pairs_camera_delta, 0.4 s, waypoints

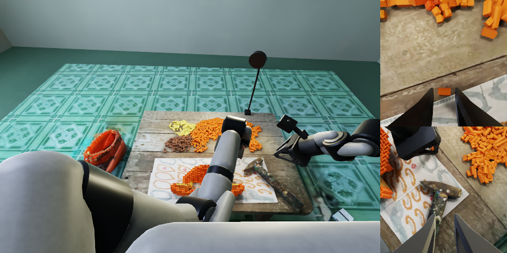R 293 87 618, -44 30 85, 65 -55 53, 20. L 156 112 757, 13 45 88, 94 24 -26, 24. Base. Camera 641, -1 -70 -71

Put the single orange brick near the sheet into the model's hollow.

R: position x=+0 y=+0 z=+0 grip=+1 | L: position x=-1 y=+2 z=+4 rotation rx=-0.2 ry=-0.2 rz=+0.1 grip=+1 | base forward=+0 left=+0 turn_left=+0.0
